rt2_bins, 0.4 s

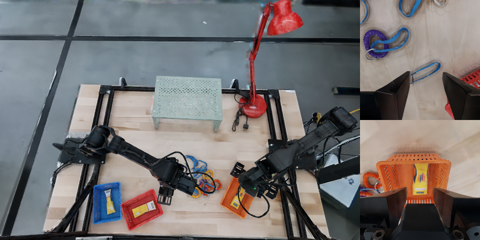R -158 -246 90, -23 12 -97, -51 -86 1, 38. L -151 88 76, 1 2 -100, -99 16 -1, 40. Camera -300 40 1019, 43 0 -90, 2 -100 1

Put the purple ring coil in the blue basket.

0 128 128 128 128 128 128 130 153 103 114 130 131 91 128
